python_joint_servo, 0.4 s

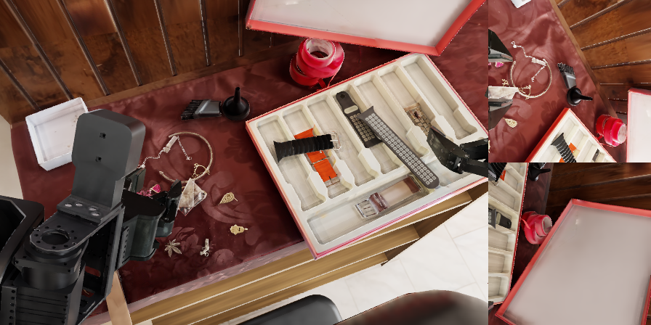R joints 27 -9 -44 -159 -27 62 36, 360 -325 112, 92 29 -27, 29 -96 -2, 107. L joints -42 45 -33 -132 132 67 75, 382 70 108, 56 -43 -71, -63 -78 -3, 39. Camera 160 37 621, 38 -14 -91, -34 -94 0
right.servo_j([0.470, -0.160, -0.777, -2.782, -0.465, 1.087, 0.633])
right.gripper.move(0.107)
left.servo_j([-0.737, 0.793, -0.583, -2.312, 2.303, 1.170, 1.303])
left.gripper.move(0.039)

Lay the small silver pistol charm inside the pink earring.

left.servo_j([-1.592, 0.729, -1.597, -1.927, 3.139, 1.049, 1.559])
left.gripper.move(0.019)
